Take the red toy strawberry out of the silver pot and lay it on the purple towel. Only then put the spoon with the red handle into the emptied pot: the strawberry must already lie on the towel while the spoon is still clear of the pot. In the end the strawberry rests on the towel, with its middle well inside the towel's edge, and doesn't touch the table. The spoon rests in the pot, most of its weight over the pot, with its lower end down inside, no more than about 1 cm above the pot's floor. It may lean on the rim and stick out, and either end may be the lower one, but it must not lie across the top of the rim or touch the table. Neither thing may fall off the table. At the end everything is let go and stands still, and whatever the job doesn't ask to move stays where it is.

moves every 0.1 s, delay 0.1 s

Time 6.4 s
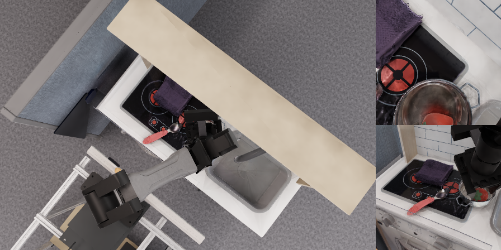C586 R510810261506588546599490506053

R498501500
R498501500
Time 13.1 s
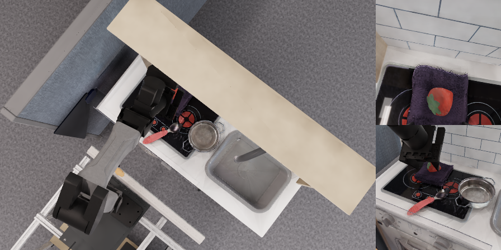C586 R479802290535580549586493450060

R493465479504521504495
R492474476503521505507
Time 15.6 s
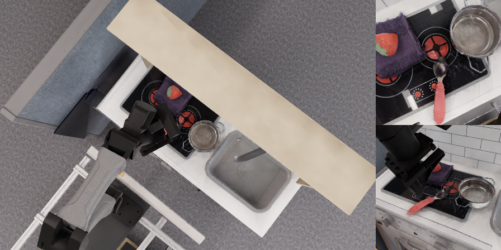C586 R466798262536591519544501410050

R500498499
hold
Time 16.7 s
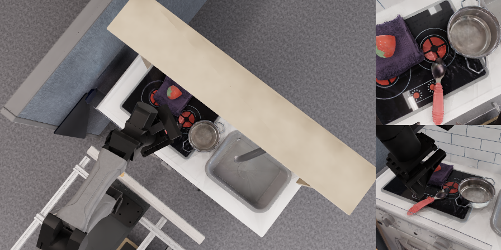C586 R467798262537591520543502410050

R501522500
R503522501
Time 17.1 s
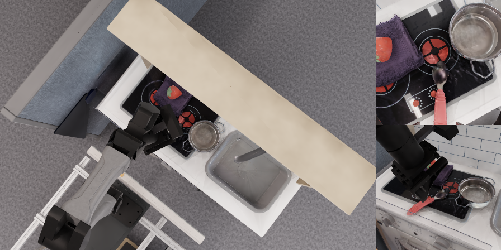C586 R468804263537591520541503409050

R501517500
R501518500
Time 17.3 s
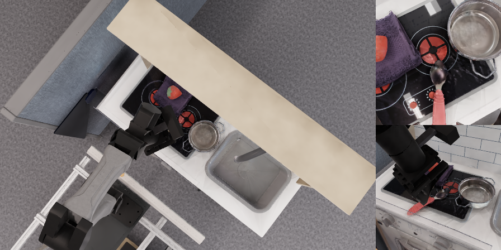C586 R469806263537591519541502409050

R500514499
R500513499
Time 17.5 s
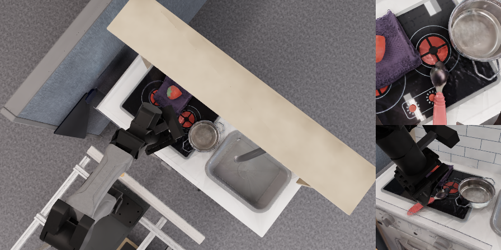C586 R469808263537591519541502409050

R500513500
R500514499
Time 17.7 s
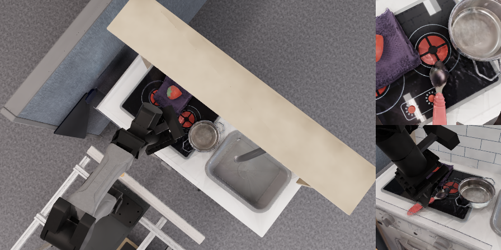C586 R469809263537591519541502409050

R500515497
R500514498
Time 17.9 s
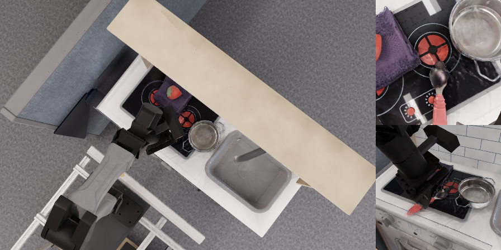C586 R469810263538591519541502409050

R500511498
R499508499
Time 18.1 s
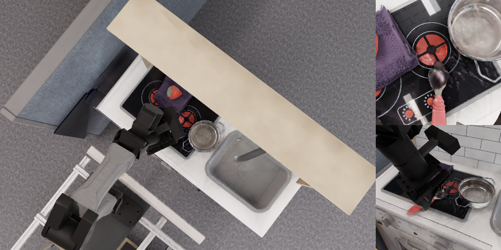C586 R469811263538591519540502408050

R499506499
R499506500
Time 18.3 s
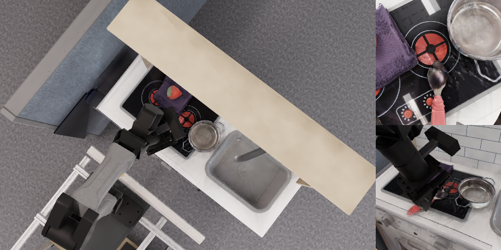C586 R469812262537591519540502408050

R499506500
R499506500
R499505499
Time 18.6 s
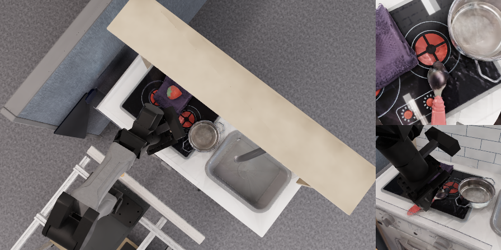C586 R470812263537591518540502408050

R499503499
hold
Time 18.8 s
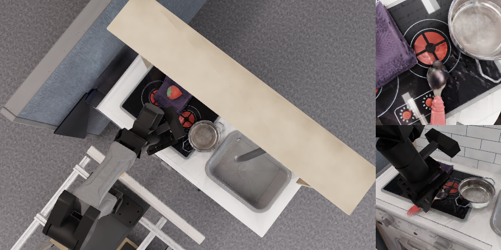C586 R469813262537591518541501409050

hold
hold
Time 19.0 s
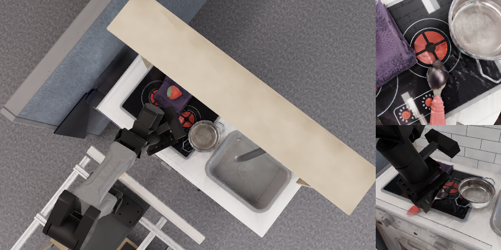C586 R469813262537591518541501409050

R500500500500500500460
R500500500500500500460
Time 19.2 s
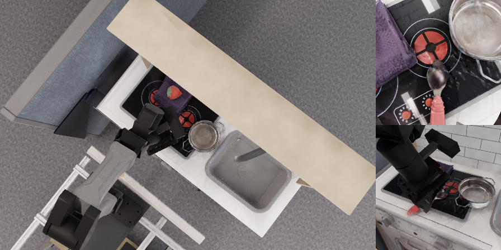C586 R469813262537591518541501409043

R500500501500500500474
R500500500500500500491
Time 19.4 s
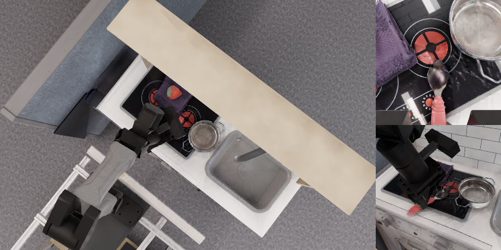C586 R469813262537591518541501409019

R500500500500500500492
R500500500500500500492
R502484503502500499490
R503467506503500498490
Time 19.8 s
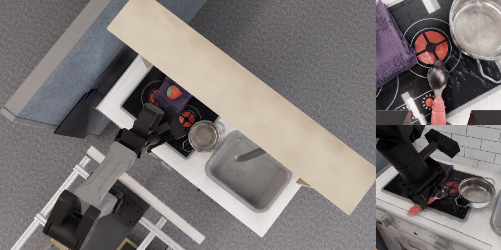C586 R469813262537591518541501409018

R505450508505500494490
R508438511508499490490
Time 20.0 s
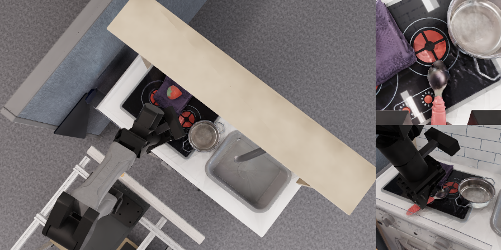C586 R469810261536592517541500409018

R523449510509500488490
R538461510508501487490
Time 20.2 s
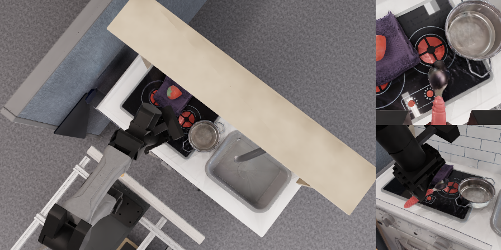C586 R469803262538590519542502409018

R543471508506501487490
R548477506505500488490
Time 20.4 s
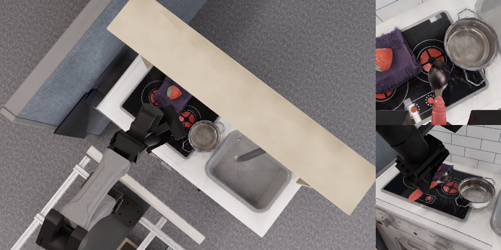C586 R474799263542588522541503409018

R550482506504500488490
R550484505504499489490
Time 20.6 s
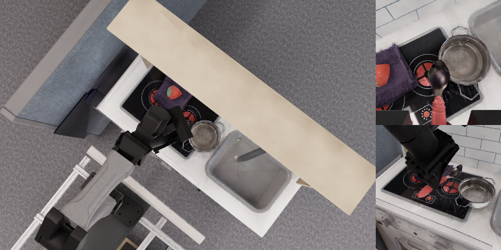C586 R481798263547585524540503409018

R548486505504498490490
R549485506504497490490
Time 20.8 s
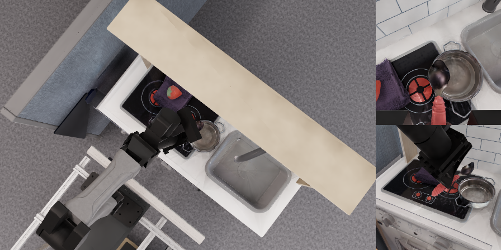C586 R489798263552582524539502408018

R540486507504497491490
R540486507504497491490
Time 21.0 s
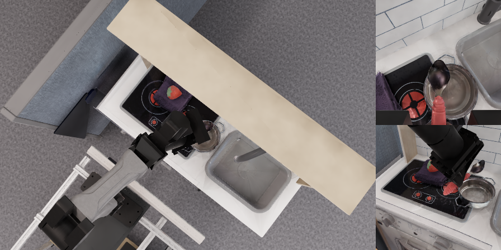C586 R495798263555580525539502408018

R543486507504498491490
R539487506503498492490
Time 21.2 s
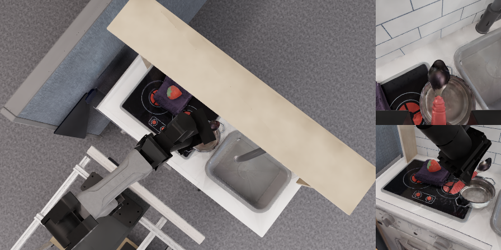C586 R501798263558577527540502408018

R530495503503498494490
R522501503502498495490
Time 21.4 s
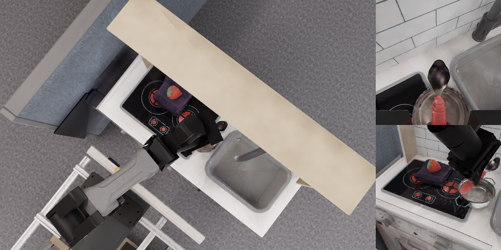C586 R506799263560575527540501408018

R515503501502499497490
R506509499
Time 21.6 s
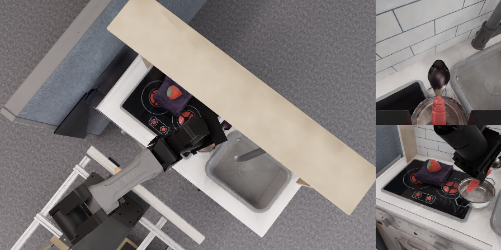C586 R510799264562573529541502409018

R501511498
R498514497
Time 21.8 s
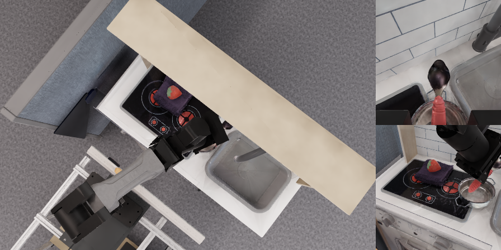C586 R511801264562572530542502409018

R498510496
R500508497
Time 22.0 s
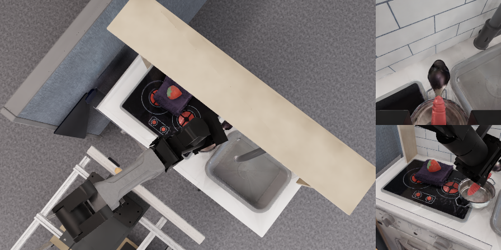C586 R510803264562573530542502409018

R501506498
R500508498
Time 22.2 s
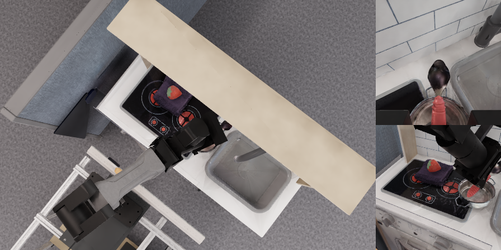C586 R510804264562573530542502409018

R499509496
R499510497
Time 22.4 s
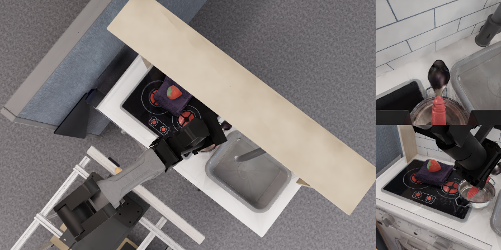C586 R510805264562572530542502409018

R500506497
R501503497
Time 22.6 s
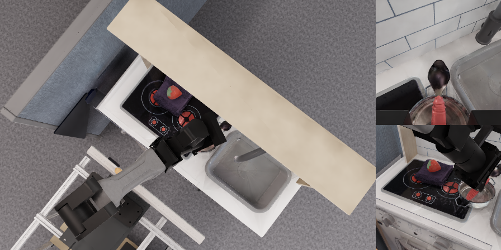C586 R510807264562573530542502409018

R501500498
R502500499
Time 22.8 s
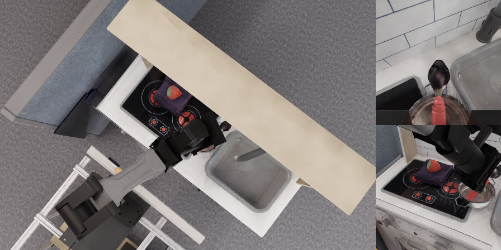C586 R509808263562573530542502409018

R502500499
R502500498
R501500498
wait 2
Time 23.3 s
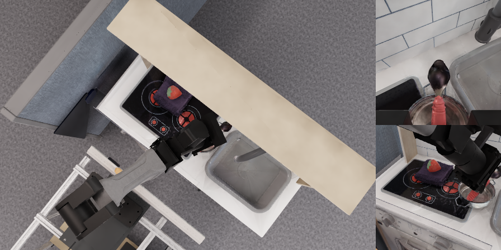C586 R510808263562573530541502409018

hold
R500499500500500500525
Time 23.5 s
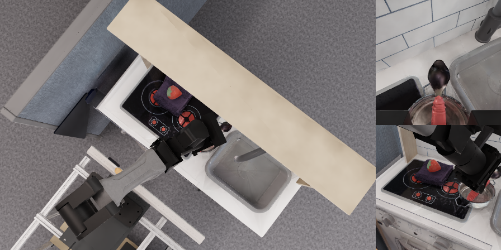C586 R510808263562573530541502409018

R500499500500500500525
R500499500500500500520
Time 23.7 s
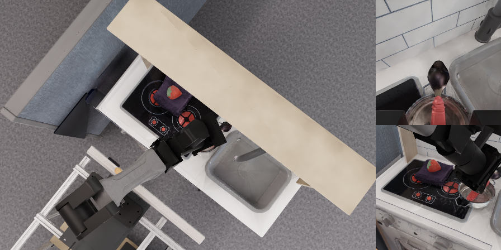C586 R510808263562573530541502409033

hold
hold
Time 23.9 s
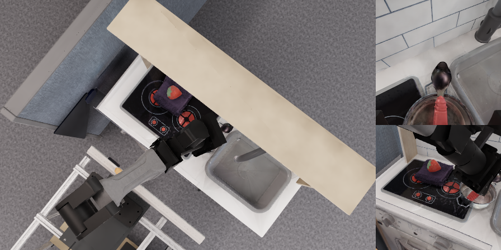C586 R510808263562573530541502409043

hold
hold
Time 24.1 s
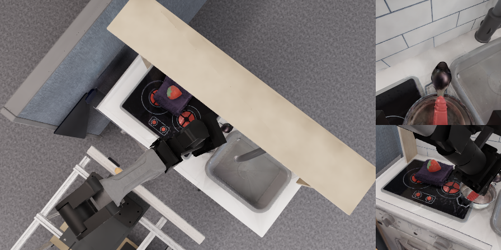C586 R510808263562573530541502409042

hold
R501483502501500498500
R501466503502500497500
R500454503503500495500
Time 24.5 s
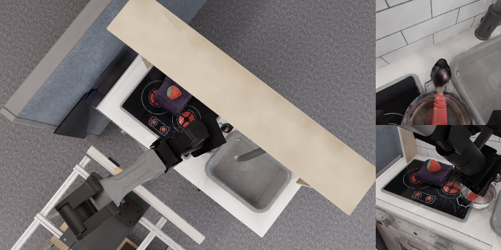C586 R508808262560575528541501409042

R504443506505500492500
R503450502505500492500
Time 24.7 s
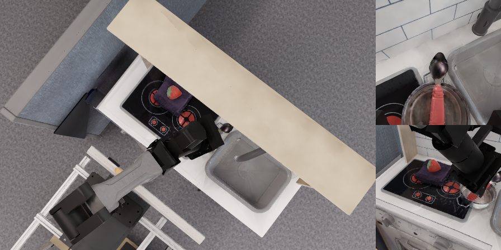C586 R506804260559576528541501409042

R500463498504500494500
R498474497502500496500
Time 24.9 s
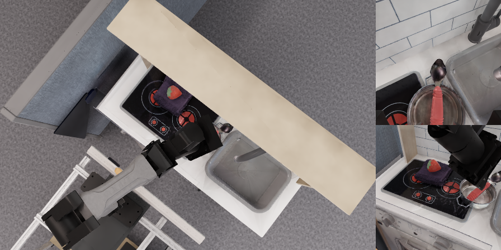C586 R505798260561574529541501409042

R498479496502500497500
R499481497502500497500
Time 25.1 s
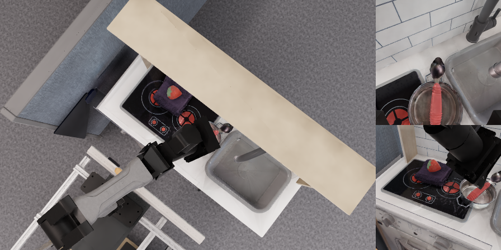C586 R504796258561574529542501409042

R500481497502500497500
R499484498502500497500
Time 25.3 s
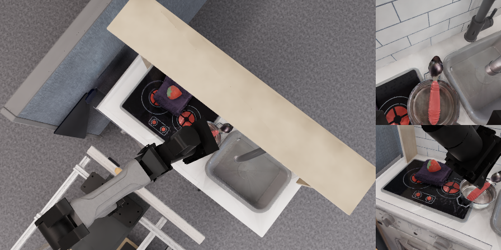C586 R503795257561574528541501409042

R499485497502500497500
R498485497
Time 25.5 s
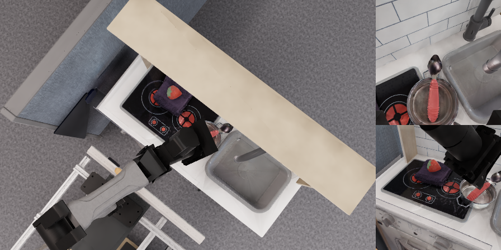C586 R502794257561574529541501409042

R498488497
R499491499
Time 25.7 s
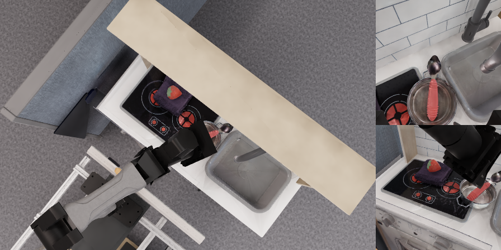C586 R502792256562573529541501409042

R500493500
R500494500
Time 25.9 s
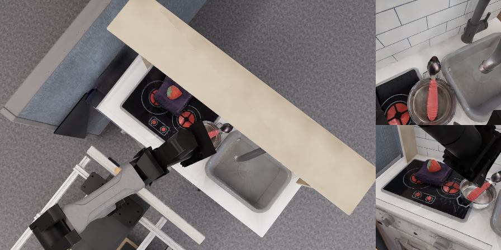C586 R502792256562573529541501409042

R500494500
R501494501
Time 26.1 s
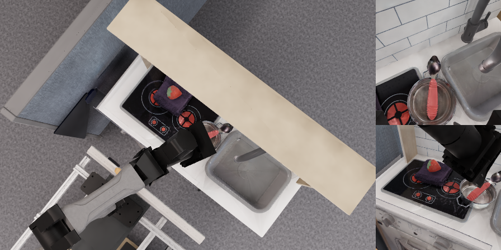C586 R502792256562573529541501409042

R501496501
R501497501
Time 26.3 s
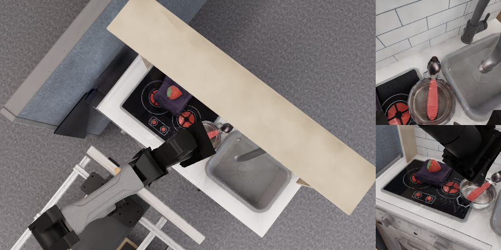C586 R502791256562573529541502409042

R501497501
R501498501
R501498501
R501498501
R501498501
R501498501
R501498501
R501498501
R501498501
R501498501
R501498501
R501498501
R501498501
R501498501
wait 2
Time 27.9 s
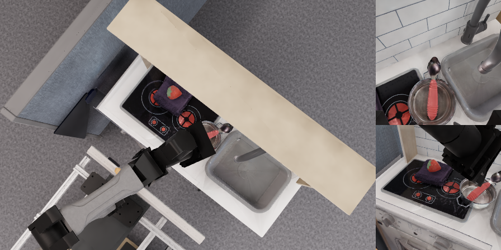C586 R502791256562572530541502409042

hold
hold
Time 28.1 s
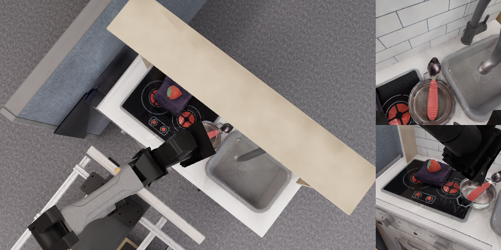C586 R502790256562572530541502409042

hold
hold
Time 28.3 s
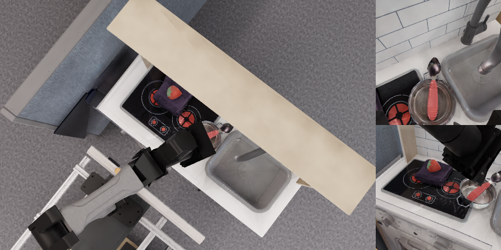C586 R502790256562572530541502409042

hold
hold
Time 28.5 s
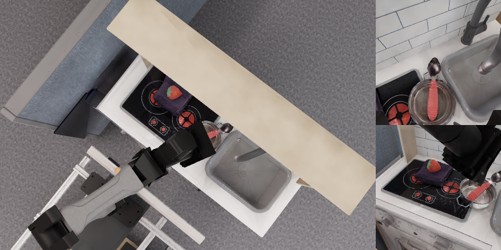C586 R502790256563572530541502409042

hold
hold
